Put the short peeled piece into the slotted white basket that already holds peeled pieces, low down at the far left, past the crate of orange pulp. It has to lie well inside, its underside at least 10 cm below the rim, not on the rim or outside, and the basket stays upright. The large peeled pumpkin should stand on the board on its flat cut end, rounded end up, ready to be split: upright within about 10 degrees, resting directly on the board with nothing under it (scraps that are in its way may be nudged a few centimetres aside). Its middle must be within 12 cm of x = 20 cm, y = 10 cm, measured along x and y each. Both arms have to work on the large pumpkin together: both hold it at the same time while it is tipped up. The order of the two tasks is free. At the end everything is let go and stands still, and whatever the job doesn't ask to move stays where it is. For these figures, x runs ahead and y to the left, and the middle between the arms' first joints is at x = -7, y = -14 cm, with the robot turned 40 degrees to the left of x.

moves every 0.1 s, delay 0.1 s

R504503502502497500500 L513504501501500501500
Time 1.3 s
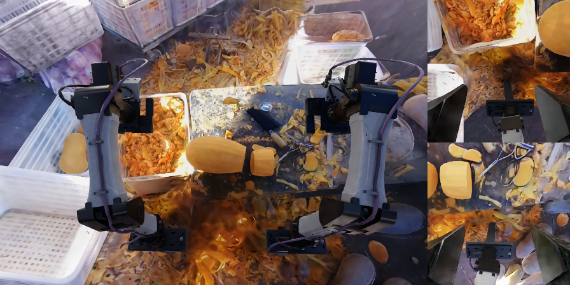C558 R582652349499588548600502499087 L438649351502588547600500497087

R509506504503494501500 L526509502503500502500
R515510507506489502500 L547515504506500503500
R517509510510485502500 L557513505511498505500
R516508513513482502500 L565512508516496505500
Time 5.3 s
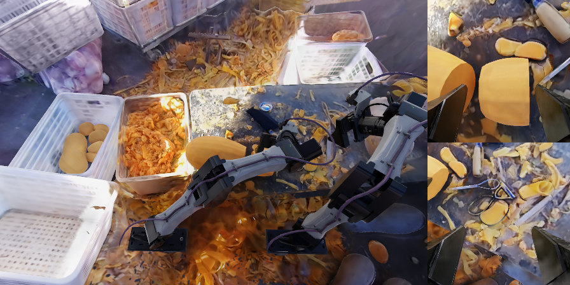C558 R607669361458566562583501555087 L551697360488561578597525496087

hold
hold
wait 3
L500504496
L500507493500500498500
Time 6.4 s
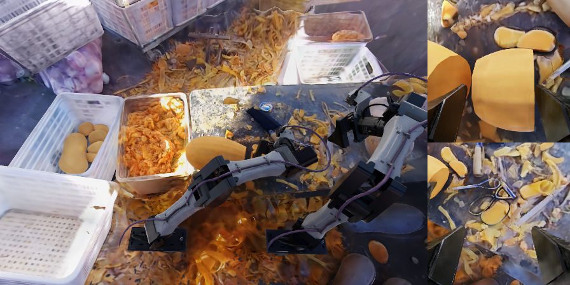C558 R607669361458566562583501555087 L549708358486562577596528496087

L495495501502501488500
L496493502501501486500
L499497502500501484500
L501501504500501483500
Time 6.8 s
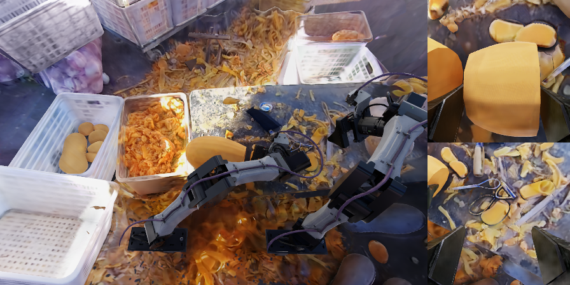C558 R607669361458566562583501555087 L548713357492562578598519496087

L503497505500500487479
L505489506500500490479
L503482507501500494484
L502482506500500494484
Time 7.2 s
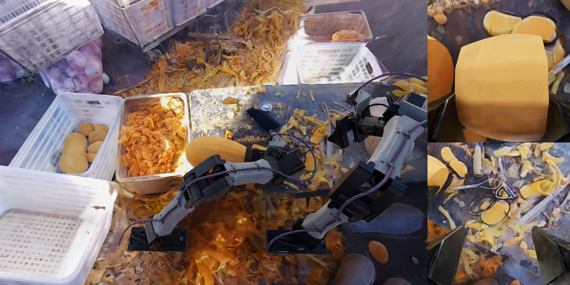C558 R607669361458566562583501555087 L548717356497563577599511495083

L502468506500500494463
L502454506500500494463
L502433506501500494463
L503413507502500494490
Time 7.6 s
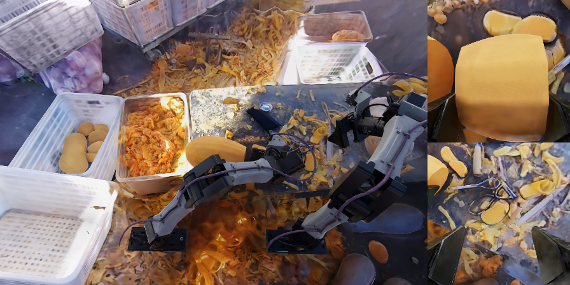C558 R607669361458567562583501555087 L547717356496565576599512494083

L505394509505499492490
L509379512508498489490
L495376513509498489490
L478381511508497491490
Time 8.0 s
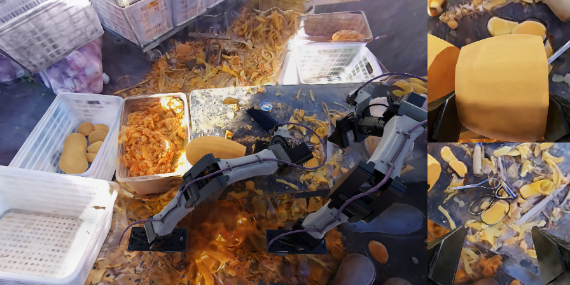C558 R607669361458567562583501555087 L550700356497568573599512493081

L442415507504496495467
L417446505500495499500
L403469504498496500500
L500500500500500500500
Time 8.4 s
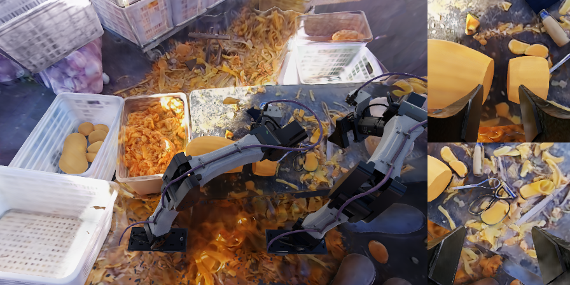C558 R607669361458567562583501555087 L534678358495566575600509498045

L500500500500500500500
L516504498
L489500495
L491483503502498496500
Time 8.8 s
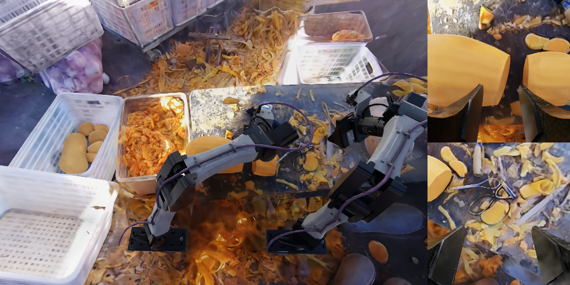C558 R607669361458567562583501555087 L531683358491568573599515497045

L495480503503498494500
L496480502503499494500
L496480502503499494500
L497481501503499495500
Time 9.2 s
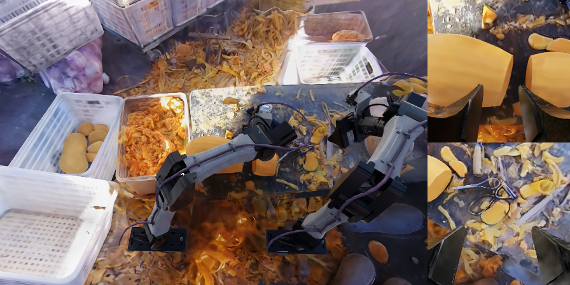C558 R607669361458567562583501555087 L530682358491568573599515498045

L499486501502499496500
L501494501
L501499501
hold
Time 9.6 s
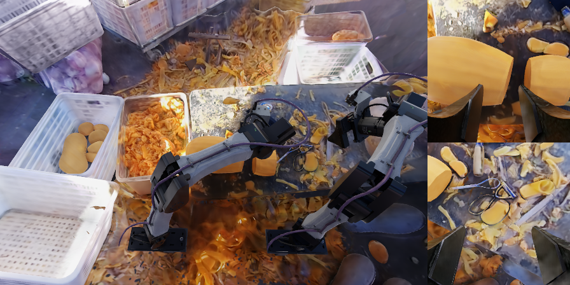C558 R607669361458567562583501555087 L529678358493567574599512499045

hold
L517500501502502502515
L531501502505504505515
L553510503508507509530
L564527501509508515521
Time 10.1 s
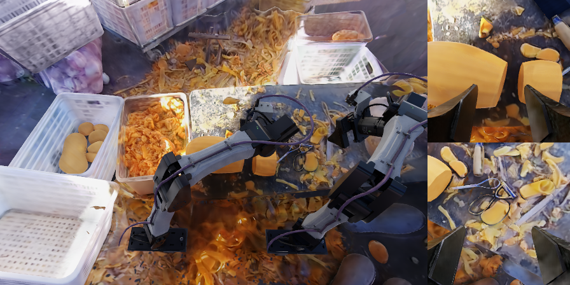C558 R607669361458567562583501555087 L534675360495564576600509499064

L557548498507508517519
L542558499506506517507
L523553501504503513505
L519543504505502507500
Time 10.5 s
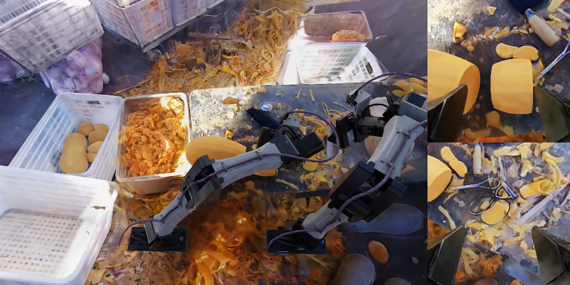C558 R607669361458567562583501555087 L551688358494560580598520492086

L513527504504501504500
L509518503504501503500
L504518501502501505500
L503519500501501506500
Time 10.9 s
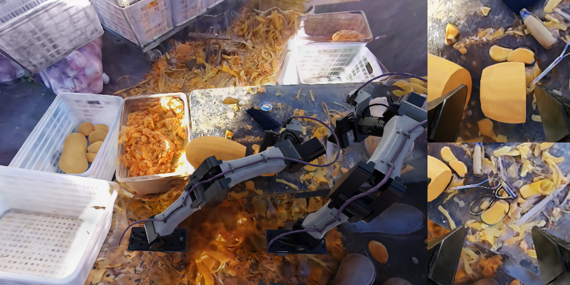C558 R607669361458567562583501555087 L554692360494557582598520493086

L502520499501501507500
L502520499501501507500
L501517499500501506500
L501510498500501504500
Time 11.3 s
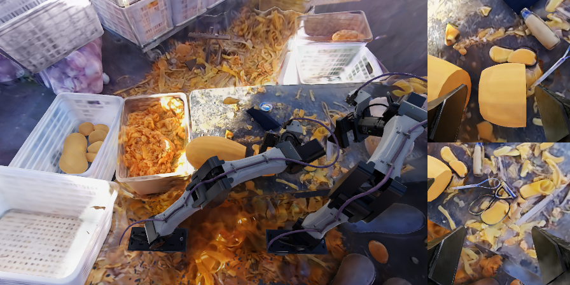C558 R607669361458567562583501555087 L554695361492557582597523493086

L501502498
hold
hold
hold
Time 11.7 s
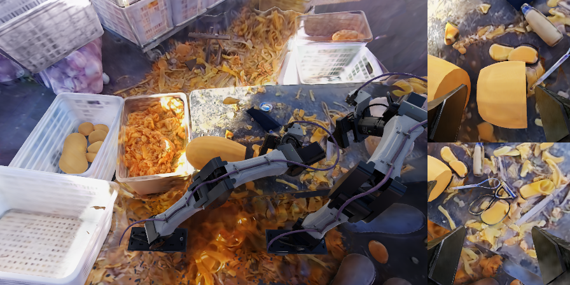C558 R607669361458567562583501555087 L555697360492556582596526492086

hold
L498506498500500498500
L497511495500500496500
L494516495500500497500
L496507497501500494500
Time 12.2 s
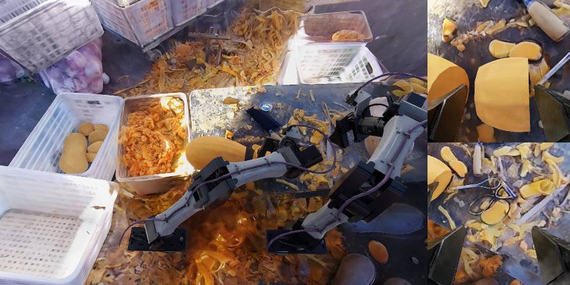C558 R607669361458567562583501555087 L553703359490557582595529492086

L497496500502500491500
L494491501502500490500
L495491502501500487500
L497495501500501485500
